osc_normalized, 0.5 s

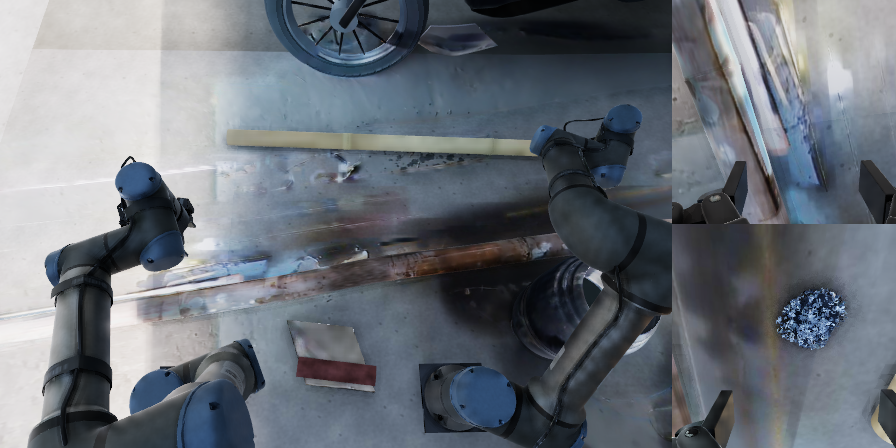R 620 -818 150, 4 -32 -95, 99 14 -1, 87. L 367 335 259, 0 0 -100, 99 -13 0, 71. Camera -6 1 1254, 39 -3 -92, -1 -100 3

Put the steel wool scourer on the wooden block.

[0.085, 0.020, -0.369, 0.046, -0.059, -0.561, -1.00, 0.000, 0.000, 0.000, 0.000, 0.000, 0.000, -0.62]
